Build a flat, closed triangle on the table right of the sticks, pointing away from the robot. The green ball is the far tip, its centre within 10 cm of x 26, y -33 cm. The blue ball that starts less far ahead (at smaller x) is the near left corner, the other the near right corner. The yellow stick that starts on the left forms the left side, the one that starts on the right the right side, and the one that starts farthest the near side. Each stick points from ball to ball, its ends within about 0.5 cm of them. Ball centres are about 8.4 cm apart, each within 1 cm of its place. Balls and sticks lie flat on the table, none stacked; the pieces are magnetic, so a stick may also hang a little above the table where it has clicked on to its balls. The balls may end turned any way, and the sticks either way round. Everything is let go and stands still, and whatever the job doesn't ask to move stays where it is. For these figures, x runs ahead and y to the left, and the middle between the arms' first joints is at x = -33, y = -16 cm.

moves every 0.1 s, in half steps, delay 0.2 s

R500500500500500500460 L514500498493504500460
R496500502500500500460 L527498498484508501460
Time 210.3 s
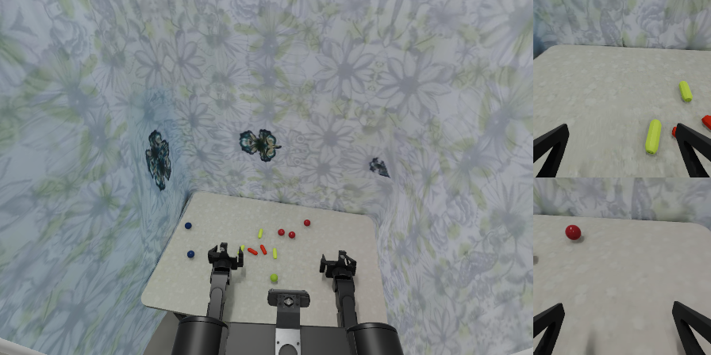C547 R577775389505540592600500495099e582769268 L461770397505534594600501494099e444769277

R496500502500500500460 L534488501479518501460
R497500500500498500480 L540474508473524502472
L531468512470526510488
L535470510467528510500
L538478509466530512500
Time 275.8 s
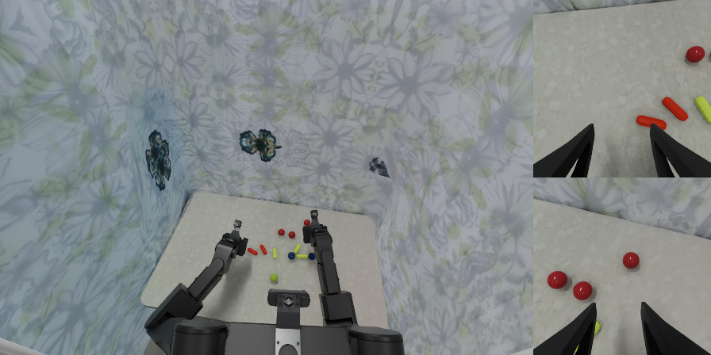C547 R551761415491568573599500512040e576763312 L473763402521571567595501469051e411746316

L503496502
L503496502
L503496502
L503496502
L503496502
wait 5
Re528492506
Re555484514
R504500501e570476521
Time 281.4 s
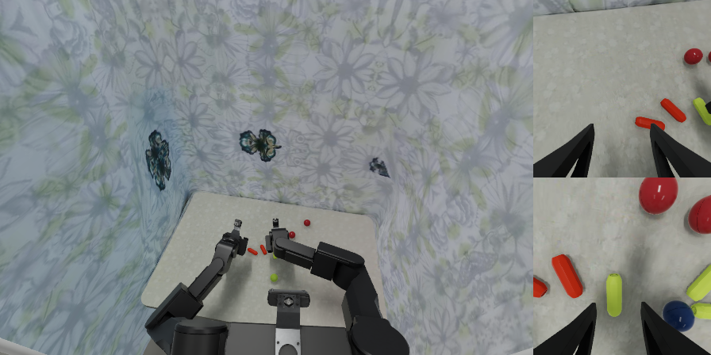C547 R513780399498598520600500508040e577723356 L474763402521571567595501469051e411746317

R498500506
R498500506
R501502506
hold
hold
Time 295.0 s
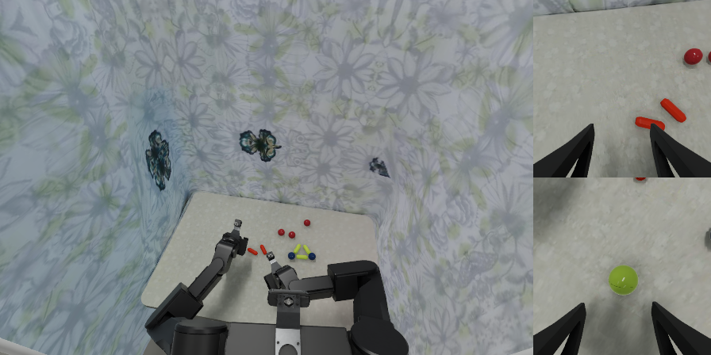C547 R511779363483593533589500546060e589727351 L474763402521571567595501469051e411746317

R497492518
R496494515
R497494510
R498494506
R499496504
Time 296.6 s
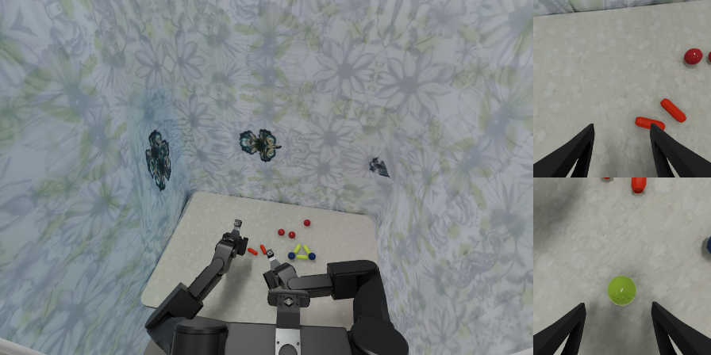C547 R510779367483592535589499546060e589727351 L474763402521571567595501469051e411746317

R498544496
R498534499
R498526496
R499524492
R497516488
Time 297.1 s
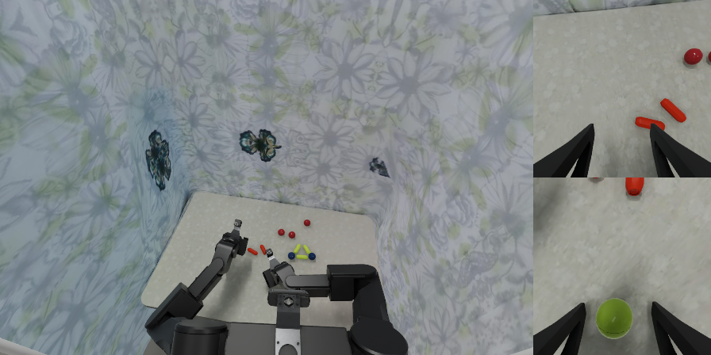C547 R510786371483592535589499545060e589730349 L474763402521571567595501469051e411746317

R498514486
R498510486
R498512486
R498512486
R498512486
R499508489
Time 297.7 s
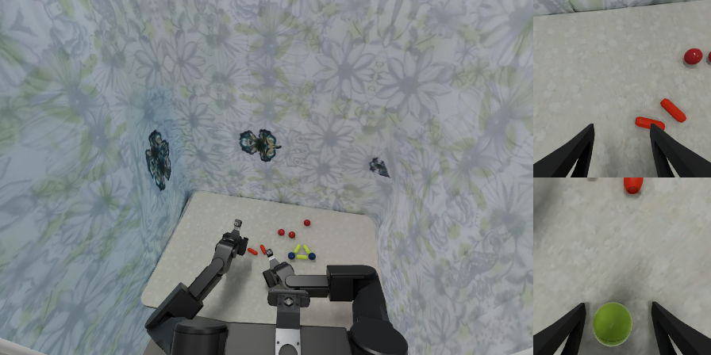C547 R510787371484592535589499545060e588731348 L474763402521571567595501469051e411746317

R498502496
hold
hold
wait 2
R501502498500500500467
R501502498500500500467
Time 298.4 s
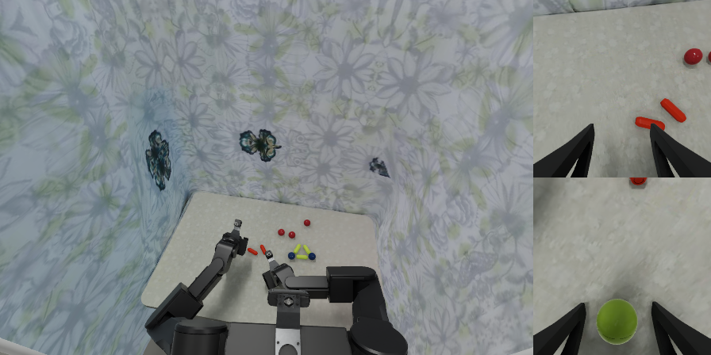C547 R510788370483593534589499545060e588732348 L474763402521571567595501469051e411746317

R501500498500500500480
R502500501500500500495
R502500501500500500495
R502500501500500500495
R503496502500500500505
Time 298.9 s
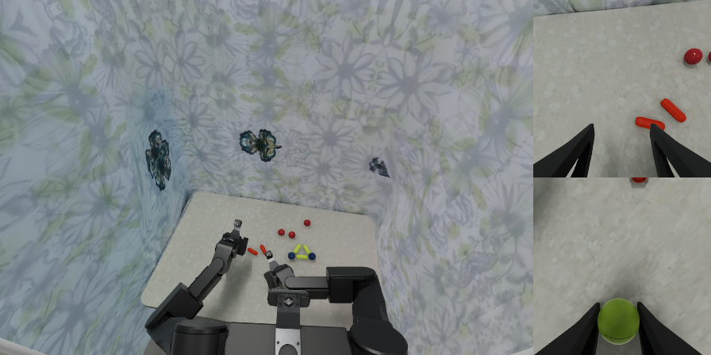C547 R510788370483593534589500545033e588732348 L474763402521571567595501469051e411746317

R504490501
R503480502
R502472504
R501448506
R498424509
R520418546508512503500
R544430577506528502500
R566454604504538501500
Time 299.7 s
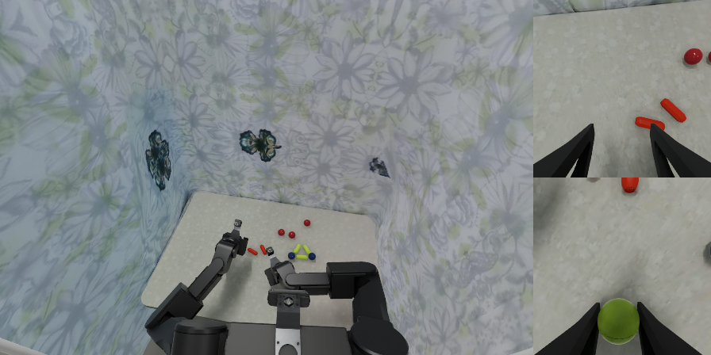C547 R511781371485593532591500542033e589728350 L474763402521571567595501469051e411746317

R589470627506544499500
R606486637504550495500
R606486637504550495500
R597482633505546496500
R598482628505546496500
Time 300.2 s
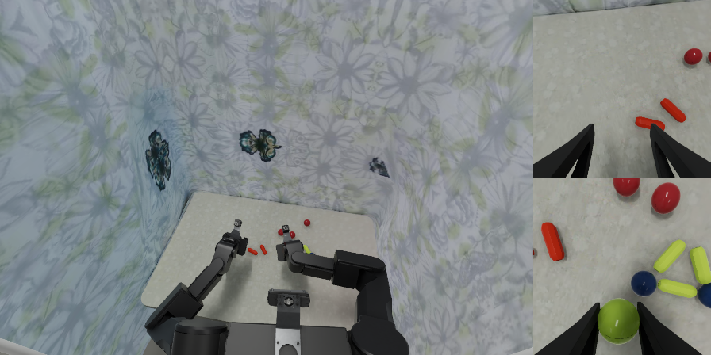C547 R525774393495593535599501512033e594722352 L474763402521571567595501469051e411746317

R581502598502536497500
R561518572504528498500
R536530532501514498500
R511536506
R498534493
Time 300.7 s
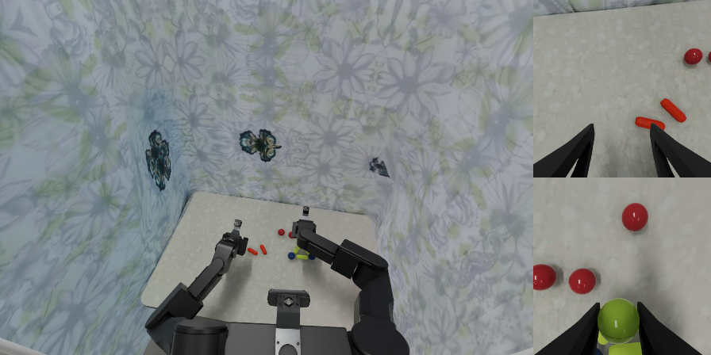C547 R545774416508592538598499483033e596720353 L474763402521571567595501469051e411746317

R496522495
R497506500
hold
hold
hold
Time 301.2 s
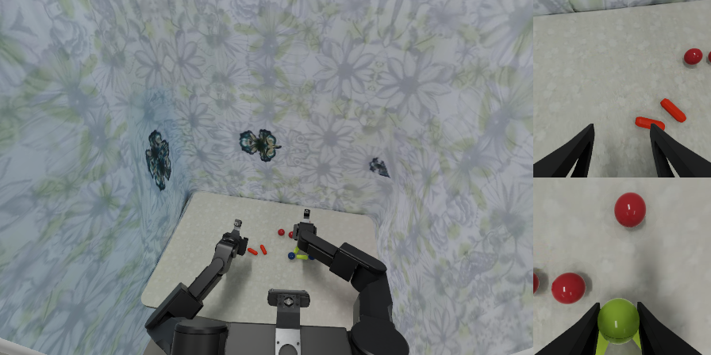C547 R546780416508592537598499482033e595723351 L474763402521571567595501469051e411746317

R497514500
R496526499
R499534494
R504530495
R506520499
R504514498
R501508498
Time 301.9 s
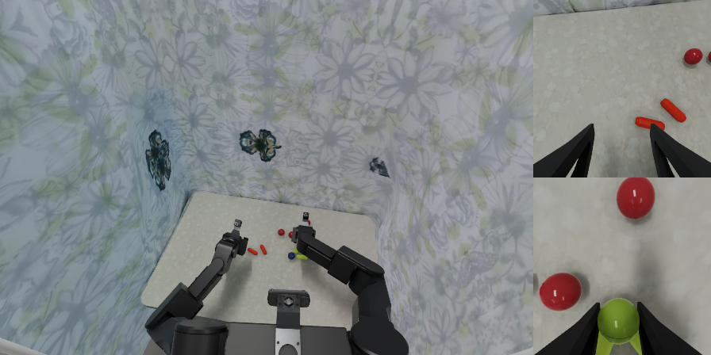C547 R546786415508592538598499482033e594726350 L474763402521571567595501469051e411746317

R498504499
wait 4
R499502494
R497506488
R497506488
R498506493
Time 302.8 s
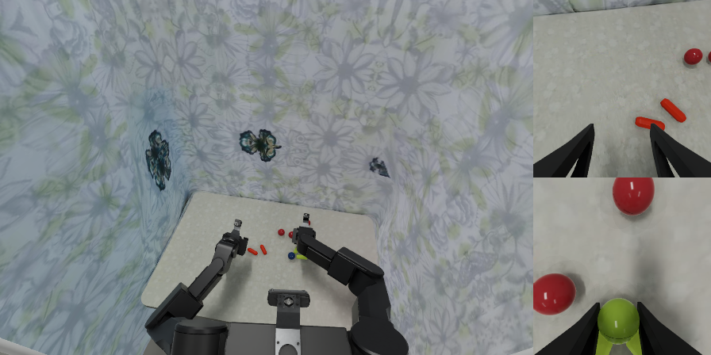C547 R546788415508592537598499482033e593728349 L474763402521571567595501469051e411746317

R501504496
R499502494
R499502494
R499502494
R499504494
R499504494
R501502496
R501504496
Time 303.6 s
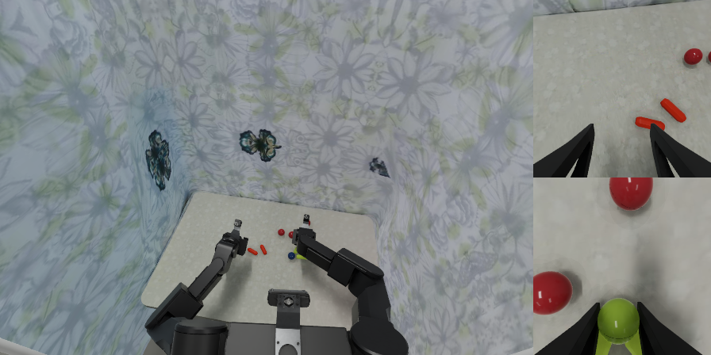C547 R546788414508592538598499481033e593728349 L474763402521571567595501469051e411746317

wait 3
R501500506
R501498511
R504494511
R501488508
R501486508
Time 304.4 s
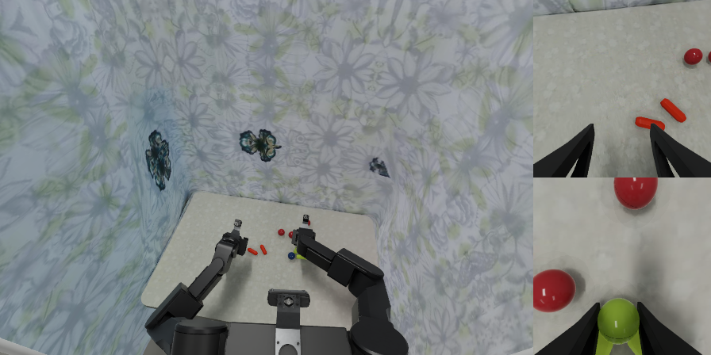C547 R545788414507592538598499482033e593728348 L474763402521571567595501469051e411746317

R498484509
R500486510
R501488511
R501488511
R501488511
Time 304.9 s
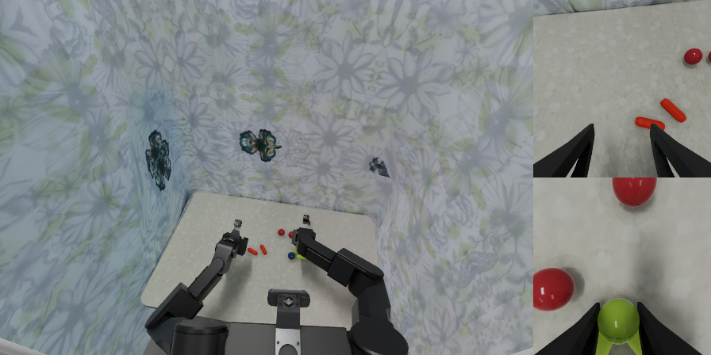C547 R546788414507593537598499481033e593728348 L474763402521571567595501469051e411746317

R500490510
R500488510
R498488509
R498492506
R498498503
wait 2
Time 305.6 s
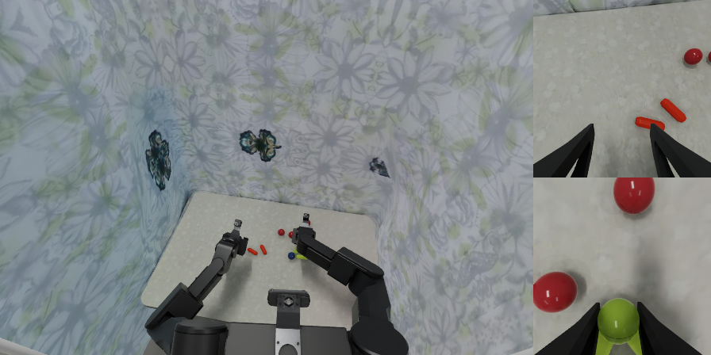C547 R546787415508592537598499482033e593727349 L474763402521571567595501469051e411746317

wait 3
R501502496
R503508490
R500510490
R505516491
R506516492
R503514490
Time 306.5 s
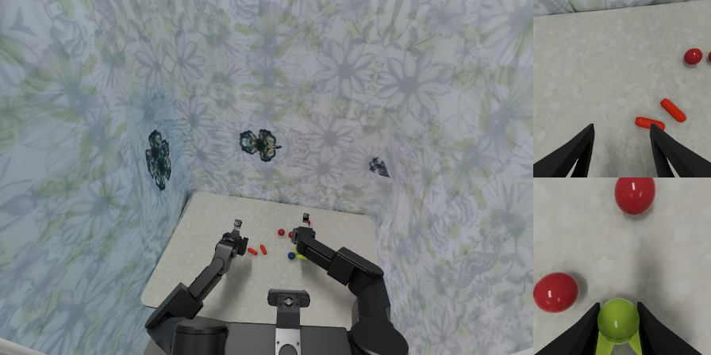C547 R545787415508592538598499481033e593728349 L474763402521571567595501469051e411746317

R501514488
R501514488
R501514488
R501514488
R503512490
R502506494
R504502498
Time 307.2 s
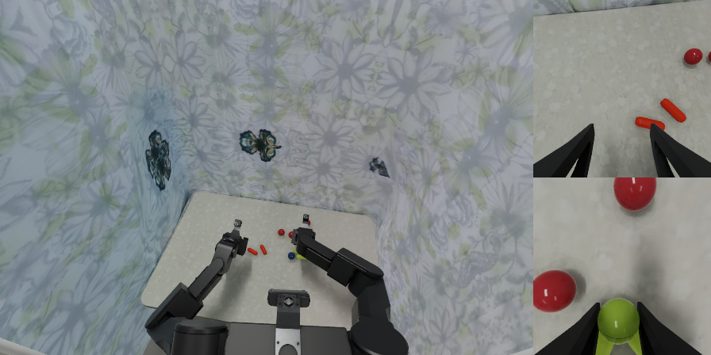C547 R545788414508592538598499481033e593728349 L474762402521571567595501469051e411746317

R504504498
R504504498
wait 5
R500502497499500502524
R498502499499500502524
R500498500500500500516
R498492506
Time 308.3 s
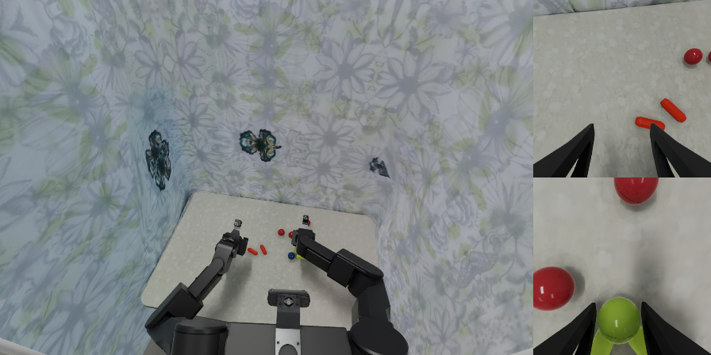C547 R545789413508593537598499482047e593729348 L474762402521571567595501469051e411746317

R501492506
R501492506
R501494506
R500492503
R503486502
R502476501 L520502493499506502509
R497466500 L540506488499510502509
R500452497 L573504480497524500506
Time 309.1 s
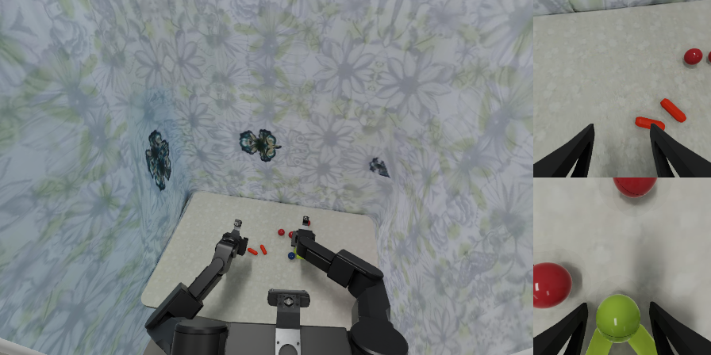C547 R545789412508593536598499481056e594729348 L474763402521571567595501469053e411746317

R503446490 L598504471493538502500
R523428503506502499495 L614504466492546504500
R541416516507506498495 L622506465494548505500
R576414543510512497500 L629514463491550505500
R592420558510514497500 L626520463490550507500
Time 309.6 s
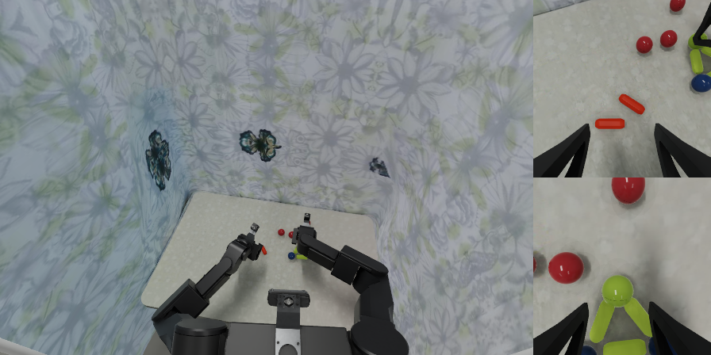C547 R546778410507593535598500479053e597723350 L494764396536575556583502444059e416746323

R602430558506516499500 L616522470491546508500
R605426563506518499500 L611524474493544510500
R611428565505522496500 L583536488493532510500
R613430564505522496500 L556546503494522508500
R599440555504518498500 L522552514496510505500
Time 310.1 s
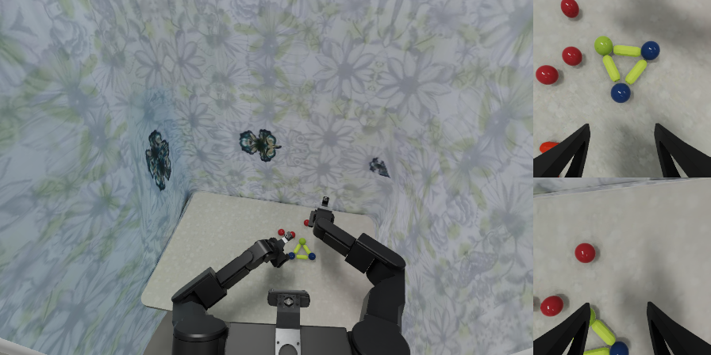C547 R566761422512592538595500470051e607711351 L524767386551580532552501415059e429745336

R590448547504518498500 L505552519
R570462534501514498500 L498540516
R553470526501508498500 L500530510
R533480516502506501500 L502516504
R522488507 L500510503e510506497
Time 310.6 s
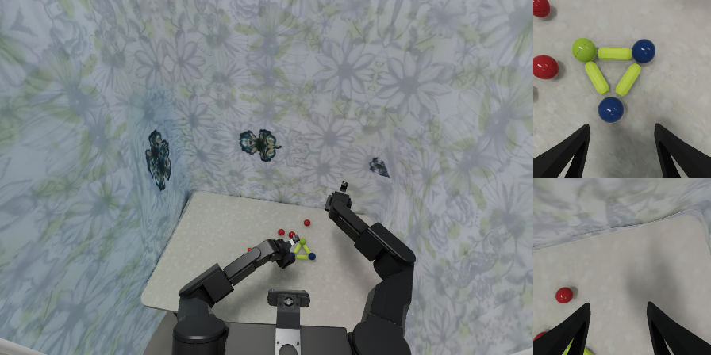C547 R582750432517591539592500460051e611702352 L529776389552581527546500411059e434744340

R515492504 L502506501
R513494503 L503508500
R513494503 L498506503
R513494503 L498508503
R508494503 L498504503
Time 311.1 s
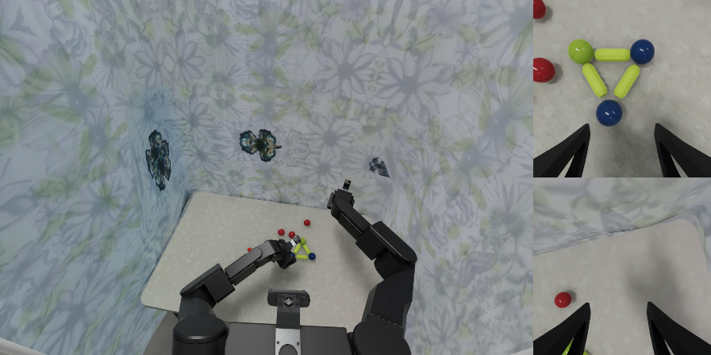C547 R585749434517591539591500459051e612701352 L530777389551582527545501411059e435745340

R503496502
hold
hold
L500504497
hold
L500504497
L500502497
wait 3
L504518508
L506536515
L505548516
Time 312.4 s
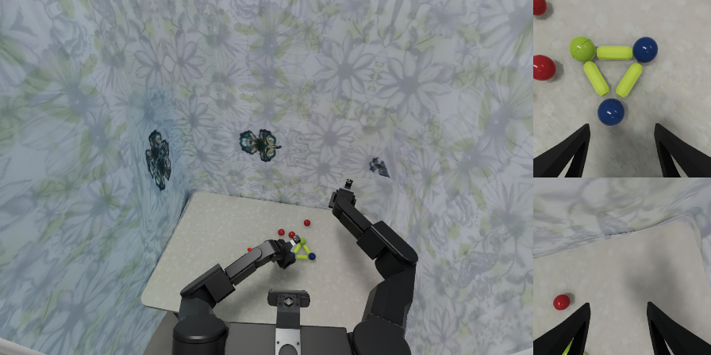C547 R587748434518590539591500458051e612700351 L529778389551582527545501411059e436745340

L503546515
L502534514
L504528508
L502518507
L504512505
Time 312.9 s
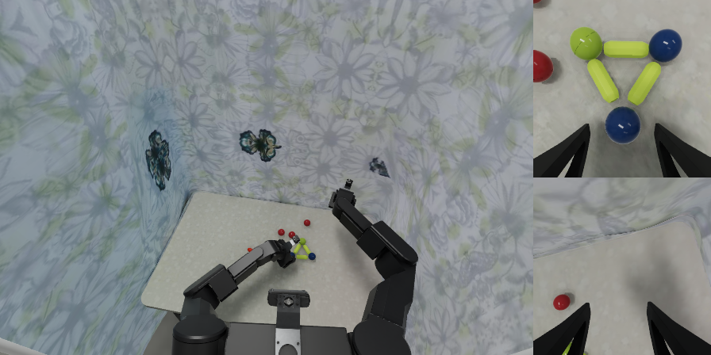C547 R587748434518590539591500458051e612700351 L530786394551581527547500412059e438746340

L502504504
L503500502
L504496501
L504496501
L504496501
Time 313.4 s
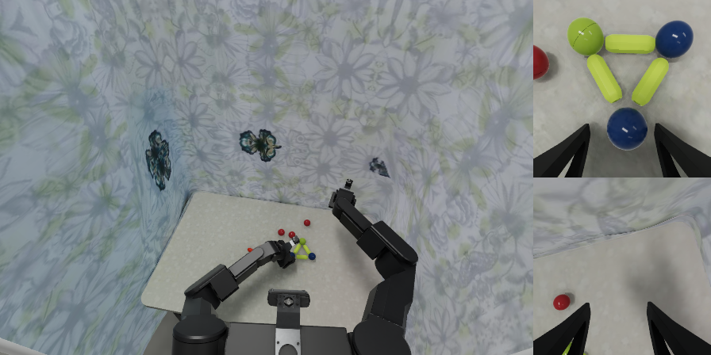C547 R587748434518590539591500458051e612700351 L530788394551582527547500412059e439746340

L503498500
L502496501
L500496503
L502496504
L502496504
L500496503
L500496503
hold
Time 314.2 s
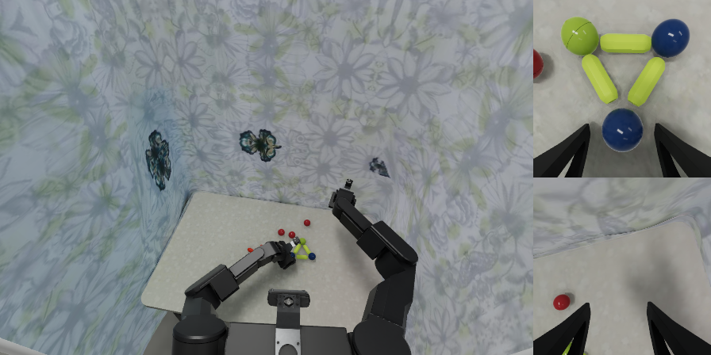C547 R587748434518590539591500458051e612700351 L531789394551582526546500411059e439746340

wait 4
L500500500500500500468
L500500500500500500468
L500500500498500499481
L500500500500500500495
L499500502499498502495
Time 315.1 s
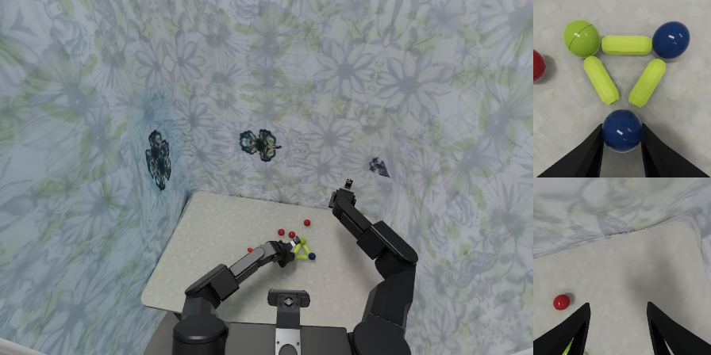C547 R587748434518590539591500458051e612700351 L531788394551582527546500411033e439745341

L499500502500498500495
L501500498498500499505
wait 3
L500500500
L500498500
hold
L503496502
L505498504
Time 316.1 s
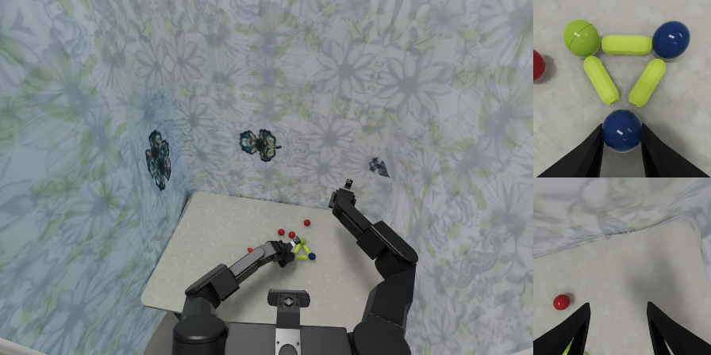C547 R587748434518590539591500458051e612700351 L531788394550582526546500411033e439745341

L506498505
L505498504
hold
hold
hold
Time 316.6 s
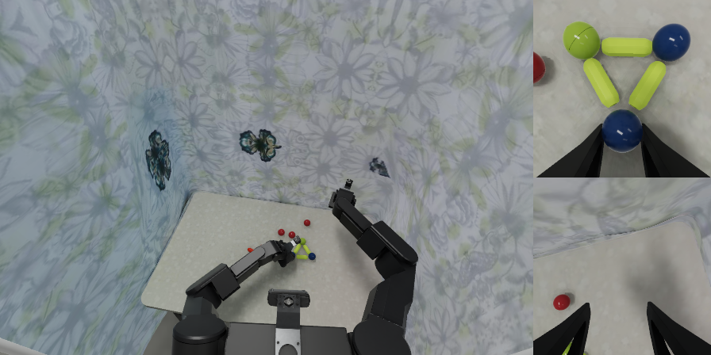C547 R587748434518590539591500458051e612700351 L531788394550582526546500411033e440745341

L504502501
L509506502
L507506500
L502508501
L497508500
L496508499
L497508498
